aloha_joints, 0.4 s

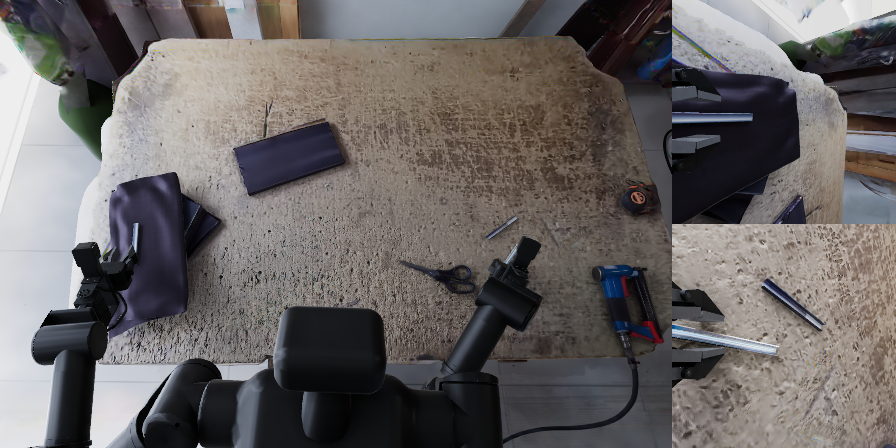R joints -2 -1 -29 -113 17 77 21, 409 -474 18, 55 -24 -80, -40 -92 0, 27. L joints 47 42 44 -119 57 37 1, 357 552 141, 81 12 -57, 14 -99 0, 34. Camera 20 -13 1244, 37 2 -93, 5 -100 0
[0.821, 0.726, 0.774, -2.073, 0.995, 0.650, 0.012, 0.32, -0.039, -0.019, -0.507, -1.976, 0.298, 1.349, 0.369, 0.26]

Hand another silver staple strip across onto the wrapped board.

[0.823, 0.727, 0.776, -2.077, 0.996, 0.651, 0.011, 0.38, -0.037, -0.017, -0.509, -1.980, 0.298, 1.347, 0.367, 0.00]
